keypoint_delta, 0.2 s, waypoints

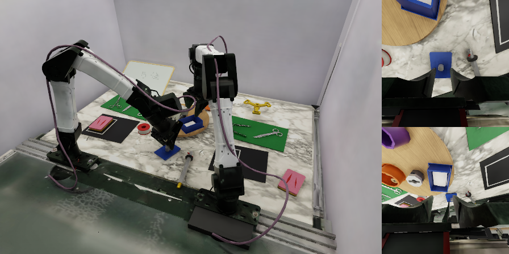R 11 553 871, -1 100 3, 61 3 -79, 57. L -88 622 732, 37 86 36, 74 -3 -67, 43. Camera 673, 0 59 80, 100 0 0

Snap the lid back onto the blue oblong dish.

R514483487500500507512500506 L500519502491503504498500498
